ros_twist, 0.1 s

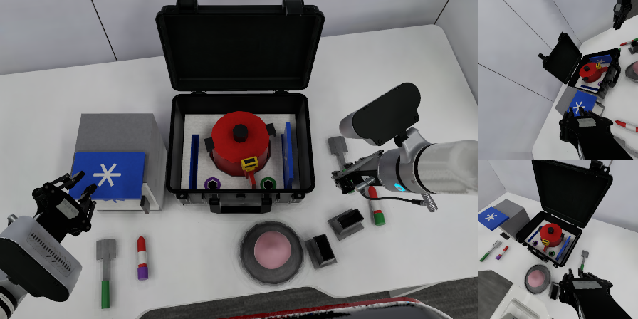R 354 -176 198, 38 19 -90, 45 -89 0, 21. L 361 237 237, 82 -29 -49, -56 -49 -67, 22. Camera 107 26 827, 42 -5 -91, -11 -99 0

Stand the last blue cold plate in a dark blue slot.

right_twist: {linear: {x: 0.000, y: 0.000, z: 0.000}, angular: {x: 0.00, y: 0.00, z: 0.00}}
right_gripper: {position: 0.022}
left_twist: {linear: {x: -0.072, y: -0.008, z: -0.053}, angular: {x: 0.26, y: -0.23, z: -0.32}}
left_gripper: {position: 0.022}
